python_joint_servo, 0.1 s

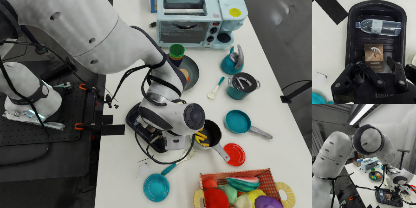R joints -19 36 0 -115 12 134 16, 491 -139 25, -24 24 -94, 70 71 0, 62. Camera 459 -379 747, 4 45 -89, 100 -8 0
arm.servo_j([-0.329, 0.629, 0.000, -2.009, 0.215, 2.335, 0.279])
arm.gripper.move(0.062)

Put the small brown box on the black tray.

arm.servo_j([-0.326, 0.622, -0.001, -2.020, 0.213, 2.340, 0.282])
arm.gripper.move(0.061)
